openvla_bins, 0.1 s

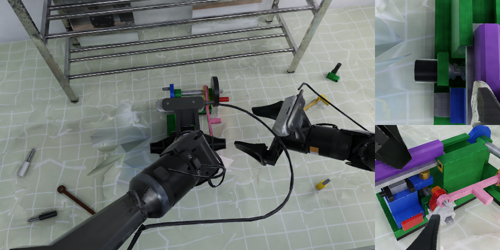R 137 6 629, -79 -18 58, 47 -78 41, 87. L -2 35 617, -4 -5 100, 100 -6 4, 16. Camera 676, 0 -48 -88

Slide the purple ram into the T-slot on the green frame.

128 128 128 128 128 128 218 128 128 128 128 128 128 29
